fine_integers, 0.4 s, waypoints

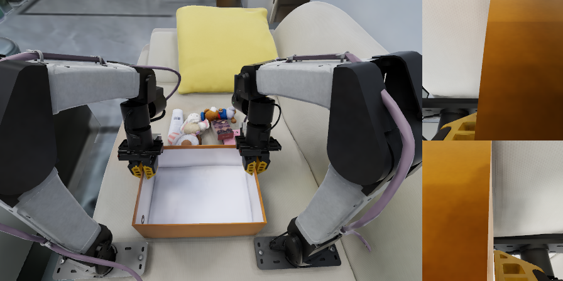R 184 -140 88, -47 1 -89, -1 -100 0, 3. L 182 141 84, -45 1 -89, 0 -100 -1, 3. Camera -51 -7 556, 58 -4 -81, -4 -100 2
18399,-13973,8756,-30460,122,7523,263,18234,14131,8377,-30477,15,7324,332

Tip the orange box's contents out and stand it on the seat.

18167,-14128,8968,-30699,-39,7261,0,17684,14074,8467,-30484,-193,7444,0
